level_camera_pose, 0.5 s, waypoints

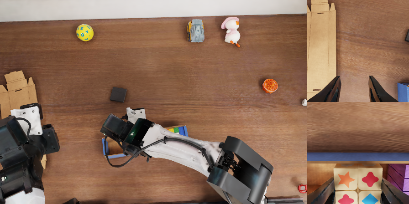R -42 841 196, -3 97 24, 99 -1 17, 50. L -301 708 195, -15 76 63, 97 0 23, 36. Camera 896, 0 93 37, 100 0 0
R489710299497597524599499517050 L425677299485576563597500523036

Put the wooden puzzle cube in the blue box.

R490712299498597523599498516047 L425677299485576563597501523036
